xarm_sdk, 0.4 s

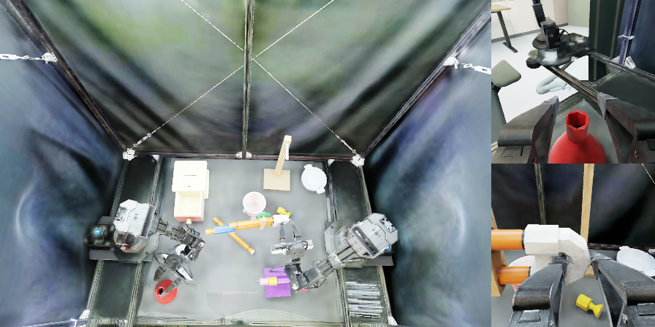R 33 -164 230, 99 14 1, 14 -99 5, 21. L -206 311 123, -77 63 -10, 63 77 1, 43. Camera -228 11 1225, 45 -1 -89, 2 -100 3
right.set_servo_cartesian([33.1, -163.9, 229.6, 80.8, -86.9, 107.1])
right.set_gripper_position(296)
left.set_servo_cartesian([-206.3, 311.3, 122.5, 173.7, -84.0, 147.0])
left.set_gripper_position(594)

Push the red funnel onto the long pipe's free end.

right.set_gripper_position(0)
left.set_servo_cartesian([-205.4, 311.5, 115.0, 172.9, -84.1, 147.8])
left.set_gripper_position(754)
